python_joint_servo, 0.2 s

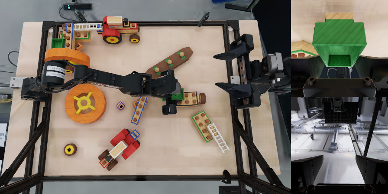R joints 17 26 33 6 16 -4, -22 -207 395, 0 98 21, -100 0 -2, 66. L joints -1 136 100 -3 -2 -2, -11 -170 65, 2 -77 -64, 100 2 0, 52. Camera -172 -22 805, 20 0 -98, -1 -100 0
right.servo_j([0.292, 0.454, 0.579, 0.102, 0.274, -0.075])
right.gripper.move(0.066)
left.servo_j([-0.025, 2.380, 1.746, -0.060, -0.040, -0.027])
left.gripper.move(0.052)

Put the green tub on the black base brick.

right.servo_j([0.290, 0.476, 0.583, 0.098, 0.272, -0.071])
right.gripper.move(0.067)
left.servo_j([-0.025, 2.375, 1.726, -0.027, -0.038, -0.029])
left.gripper.move(0.011)
